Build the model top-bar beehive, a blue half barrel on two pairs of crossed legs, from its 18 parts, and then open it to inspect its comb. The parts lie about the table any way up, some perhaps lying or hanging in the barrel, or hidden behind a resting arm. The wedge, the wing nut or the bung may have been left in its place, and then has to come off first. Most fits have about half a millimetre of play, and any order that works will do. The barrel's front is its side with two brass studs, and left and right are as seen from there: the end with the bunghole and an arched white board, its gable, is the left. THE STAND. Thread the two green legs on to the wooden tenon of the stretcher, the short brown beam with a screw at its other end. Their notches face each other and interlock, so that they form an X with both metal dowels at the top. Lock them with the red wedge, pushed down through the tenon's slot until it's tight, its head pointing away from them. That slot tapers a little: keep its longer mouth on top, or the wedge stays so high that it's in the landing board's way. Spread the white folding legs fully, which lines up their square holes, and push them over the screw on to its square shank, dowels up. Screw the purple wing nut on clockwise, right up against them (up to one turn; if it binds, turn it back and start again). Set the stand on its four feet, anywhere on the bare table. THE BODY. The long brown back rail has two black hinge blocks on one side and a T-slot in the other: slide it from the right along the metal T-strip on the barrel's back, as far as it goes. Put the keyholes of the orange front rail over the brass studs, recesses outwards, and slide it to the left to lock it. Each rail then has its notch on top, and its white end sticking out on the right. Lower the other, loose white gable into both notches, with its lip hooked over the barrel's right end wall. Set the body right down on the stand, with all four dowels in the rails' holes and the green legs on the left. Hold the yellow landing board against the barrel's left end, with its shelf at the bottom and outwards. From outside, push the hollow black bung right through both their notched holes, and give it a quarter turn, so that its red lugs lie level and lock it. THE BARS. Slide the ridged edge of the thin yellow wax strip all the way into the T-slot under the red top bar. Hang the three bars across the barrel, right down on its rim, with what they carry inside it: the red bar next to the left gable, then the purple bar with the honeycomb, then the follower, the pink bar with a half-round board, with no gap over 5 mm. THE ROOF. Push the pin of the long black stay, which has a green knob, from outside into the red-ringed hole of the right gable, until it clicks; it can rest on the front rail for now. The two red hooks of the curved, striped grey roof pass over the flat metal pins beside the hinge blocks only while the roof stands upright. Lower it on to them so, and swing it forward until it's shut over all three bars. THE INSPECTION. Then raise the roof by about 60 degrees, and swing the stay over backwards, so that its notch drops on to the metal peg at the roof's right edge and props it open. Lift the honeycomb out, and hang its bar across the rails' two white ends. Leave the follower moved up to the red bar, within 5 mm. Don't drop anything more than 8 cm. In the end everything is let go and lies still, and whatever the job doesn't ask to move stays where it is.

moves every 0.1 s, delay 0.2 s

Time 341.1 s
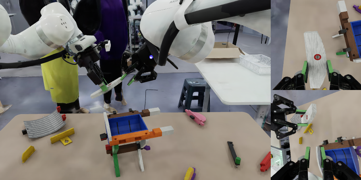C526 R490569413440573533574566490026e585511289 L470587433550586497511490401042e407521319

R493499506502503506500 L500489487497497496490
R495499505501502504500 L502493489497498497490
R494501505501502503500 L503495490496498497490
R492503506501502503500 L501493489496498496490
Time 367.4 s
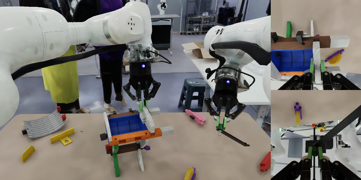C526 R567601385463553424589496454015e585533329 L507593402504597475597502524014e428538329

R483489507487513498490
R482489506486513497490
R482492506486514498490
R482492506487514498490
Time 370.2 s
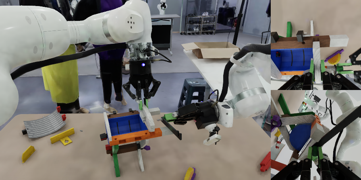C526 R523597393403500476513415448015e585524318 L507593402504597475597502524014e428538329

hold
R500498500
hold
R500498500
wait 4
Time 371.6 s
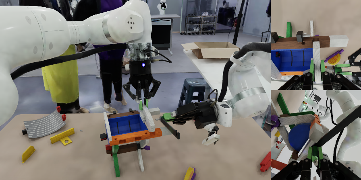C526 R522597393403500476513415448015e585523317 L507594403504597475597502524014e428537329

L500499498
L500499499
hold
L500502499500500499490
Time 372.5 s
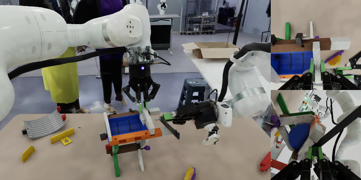C526 R522597393403500476513415448015e585523317 L507596403505597475597501524014e427536328

hold
hold
hold
hold
hold
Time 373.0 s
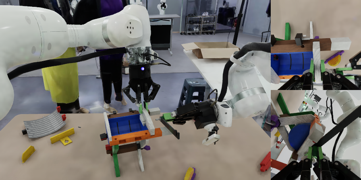C526 R522597393403500476513415448015e585523317 L507596402505597475597501524014e427536328

hold
hold
L500501500
L500503500
L500503500
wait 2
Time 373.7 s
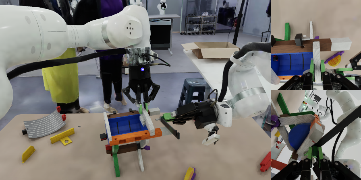C526 R522597393403500476513415448015e585523317 L506597402505597475597501524014e427536328

hold
R496500499
R492500499
R490499499
R491499499
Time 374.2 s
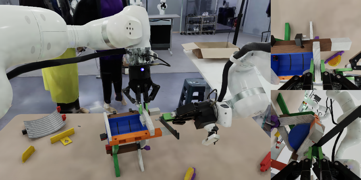C526 R521597393403500476513415448015e585523317 L506597402505597475597501524014e427536328

R494499499
R494500499
R493500499
R495500499
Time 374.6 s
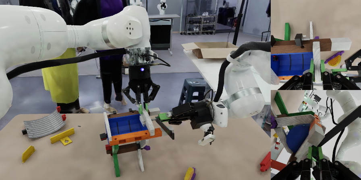C526 R518596392403500476513415448015e584523316 L506597402505597475597501524014e427536328

R496500499
R496500499
R496500499
R497499500
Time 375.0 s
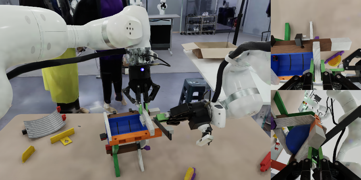C526 R516597392403500476512415448015e584523316 L506597402505597475597501524014e427536328

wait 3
R497499500
R495500499
R493500498
R493500498
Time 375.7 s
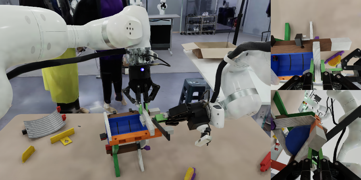C526 R515597392403500476513415448015e583523316 L506597402505597475597501524014e427536328

R495499499
R497500499
R498500499
R498500499
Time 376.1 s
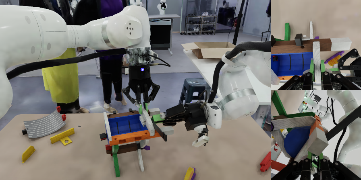C526 R513597391403500476513415448015e583522315 L506597402505597475597501524014e427536328

R498500499
R498500499
R498500499
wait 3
L502500500
L502500500
L502500500
L502500500
L502500500
R500500500506500501490 L502500500
R501499500512500502490 L503500500
R501499501513500502490 L503500500
R501499501512500502490 L503500500
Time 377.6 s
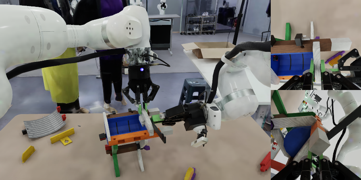C526 R512597391403501476514421441015e583522315 L506597402505597475597501523014e427536328

R501499501512500503490 L503500500
R502499501512500503490 L503500500
R502499501507500502514 L503500500
R502500501502500500510 L503500500
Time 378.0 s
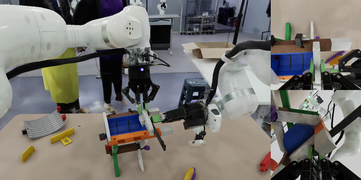C526 R512597391403501476517434427015e583522315 L506597402505597475597501523014e427536328

R501500501500500500510 L502500500
R503500502
R503501502
R503501502
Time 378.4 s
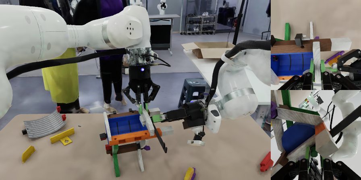C526 R512596391403501476518435426025e583522314 L506597402505597475597501523014e427536328

R503501502
R503501502
R503501502
R503500502
R502500502
L500500500500500499514
L500500500500500499510
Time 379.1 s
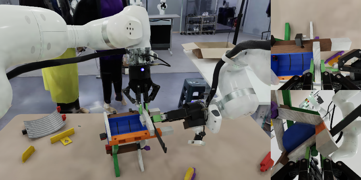C526 R513596391403501477517435426025e583522315 L506597402505597475597501524014e427536328

L500500500500500500510
L500497501
L500495501
L499497501
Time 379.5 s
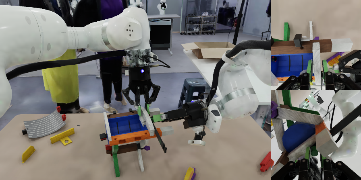C526 R513596391403501477517435426025e583522315 L507598402506597475597500524024e427535328

L499497501
L499498501
L499498501
L499498501
L499498501
R508500502 L499498501
R515500504 L498498500
R518500504 L498493502
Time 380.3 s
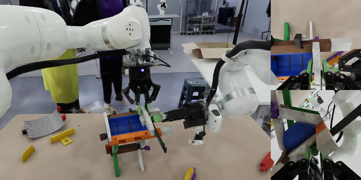C526 R513597391403501476517435426025e584522315 L507597402506597475597500524024e427535328

R513500503 L498489502
R508500502 L498487503
R505500501 L499494502
R502500500 L500496502
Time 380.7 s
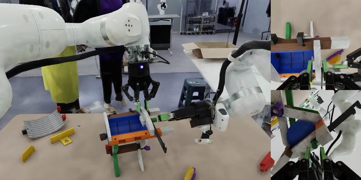C526 R520596393403501476517435426025e585523316 L506594403506597475597500524024e427536328

L500495502
L500492502
L500493502
L500493502
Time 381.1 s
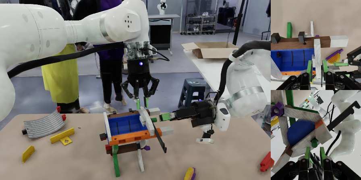C526 R520596393403501476517435426025e585523316 L506591403506597475597500524024e427537329

L500496502
L500498501
hold
hold
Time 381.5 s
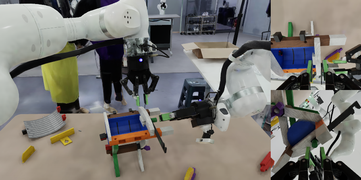C526 R520597393403501476517435426025e585523316 L505590404506597475597500524024e428538329

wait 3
L485497503501505500500
L471494507502510500500
L462492508503512500500
L476495504502507500500
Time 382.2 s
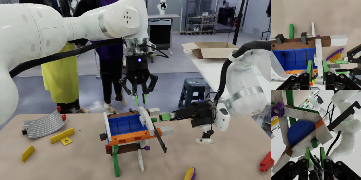C526 R520597393403501476517435426025e585523316 L500589406504597476599500517024e426536329

L479501503502507499500
L473504506502510499500
L462502509502510499500
L476500505501506499500
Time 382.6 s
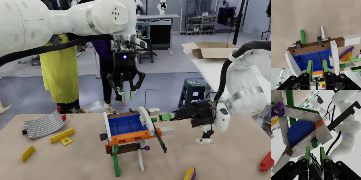C526 R520597393403501476517435426025e585523316 L489588408501598479600499503024e421531326

L480504504502507499500
L474508506503510499500
L463507508503510499500
L476504504502507499500
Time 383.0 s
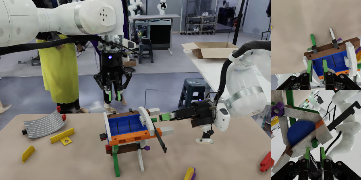C526 R520596393403501476517435426025e585523316 L477589412500598482600499491024e416527323

L480507503502507500500
L475511505502510500500
L464512508503510499500
L477507505502506499500
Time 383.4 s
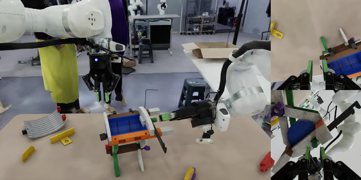C526 R520596393403501476517435426025e585523316 L466592414498599485598499479024e412523320

L481510503502507499500
L477513505502510499500
L466517508503510499500
L478510504502507499500
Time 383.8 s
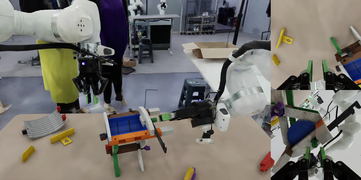C526 R520596393403501476517435426025e585523316 L455596417498599488594498467024e408520317

L483512502502507500500
L478517504502510500500
L469522507503511499500
L480514504502506498500
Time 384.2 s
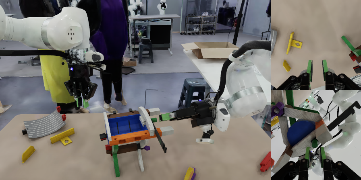C526 R520596393403501476517435426025e585523316 L445602419497600491589499455024e405519315

L484514502502506499500
L481519503502510499500
L472526506503511499500
L481517504502507499500
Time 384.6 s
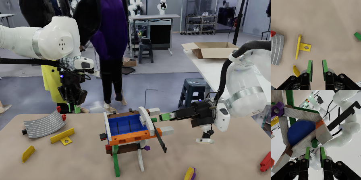C526 R520596393403501476517435426025e585523316 L436609422497600494583499444024e403518315

L487516502502507500500
L485521503503509500500
L479528504503509499500
L484521503502507499500
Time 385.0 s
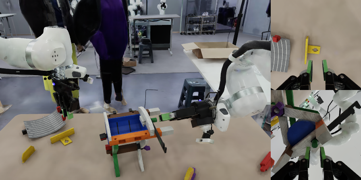C526 R520596393403501476517435426025e585523316 L428617424497600498576501435024e401518315

L493515502501505499500
L496513501501504499500
L494515501501503499500
L495512501
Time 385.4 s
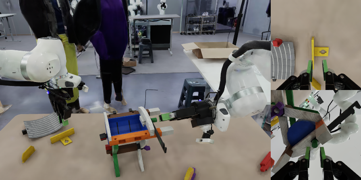C526 R520596393403501476517435426025e585523316 L423625425498600500570501428024e400518316

L497509500501502500500
L498508500
L497508501501502500500
L497507501
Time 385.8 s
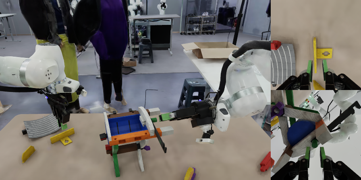C526 R520596393403501476517435426025e585523316 L421629425498600501568502427024e400519317

L497507501500502499500
L498506500
L499504500
hold
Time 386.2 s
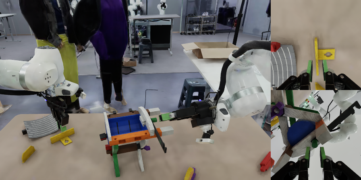C526 R520596393403501476517435426025e585523316 L420631426499600501566502425024e399519318

hold
hold
L499507498
L498513497
L498512498
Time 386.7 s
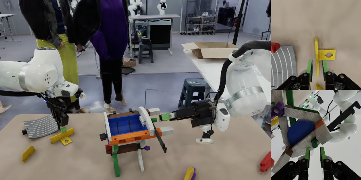C526 R520596393403501476517435426025e585523316 L420632425499600501566502425024e399520318

L500509500
L500507500
L500509500
L500507501
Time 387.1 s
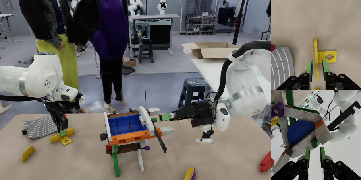C526 R520596393403501476517435426025e585523316 L420636424499600501566501425024e399520319

L500505501
L499505501
L499508501
L499508501
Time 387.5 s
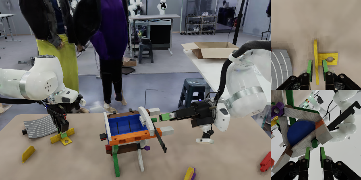C526 R520596393403501476517435426025e585523316 L420639425500600501566501425024e399521320

L500504500
hold
L500500500499500501476
L499500500499500501476
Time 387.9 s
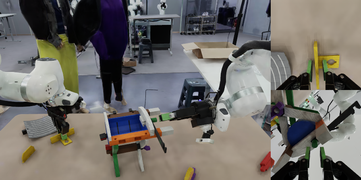C526 R520596393403501476517435426025e585523316 L420641425500600501566501425024e399521321

L500500500500500501479
L500500501500500500488
L500500500500500500494
L500500500500500500494
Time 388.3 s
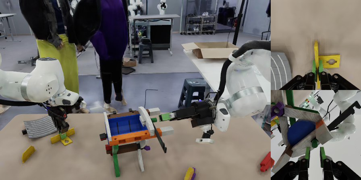C526 R520596393403501476517435426025e585522316 L420641425499600501566501425006e399521321

L500500500500500500494
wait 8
R500495500508498498500 L501486500499498500494
R500489500515496495500 L503472500498496499494
R499485501518496493500 L510464499495490497494
R499486501518496494500 L516469498493485495494
R499491499517496495500 L519475500492484494494
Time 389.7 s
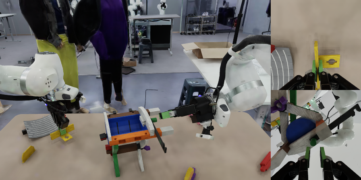C526 R520592393404511474517448416025e586520313 L421631424502600498572498430006e399520320

R499490500517496495500 L519475501492484494494
R499488500517495495500 L520473500492484494494
R500488500517495495500 L521474499493484494494
R499490501517494495500 L522475500493483494494
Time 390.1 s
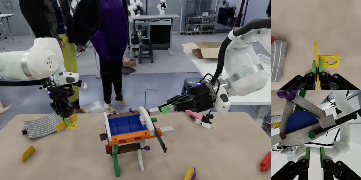C526 R519588393407525472520470407025e588517307 L429620424512599489586484451006e400521320

R499491501518494495500 L522476500492483494494
R498490501517493495500 L522476500492484495494
R498490501517494495500 L523476500492484495494
R498491501517493496500 L524476499492484494494
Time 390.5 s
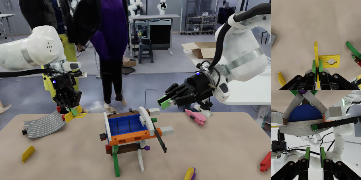C526 R519583394412539473527494404025e589514302 L439610424525595483593472476006e400521321

R498490501517493496500 L523477500492484494494
R498490501516492496500 L523478500493484494494
R497490502517492496500 L524477500493484494494
R496490501516492496500 L525477499493483494494
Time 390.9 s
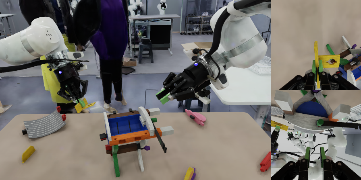C526 R518579395418551475537516409025e590512297 L449600424537591481593462503006e400522322

R497491502516493496500 L524477499492483495494
R498491502516492496500 L524478499492484495494
R497491502516491496500 L525478499493484494494
R496492501516491496500 L524478499493484494494
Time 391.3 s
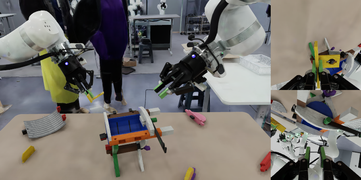C526 R517574396423561480549535420025e591511294 L459591424550585482585457530006e400521320

R496493502516491496500 L524479498493483494494
R496493502516491496500 L525479499493483494494
R497493502516491497500 L525480499493483494494
R496493503516491497500 L524479499493484495494
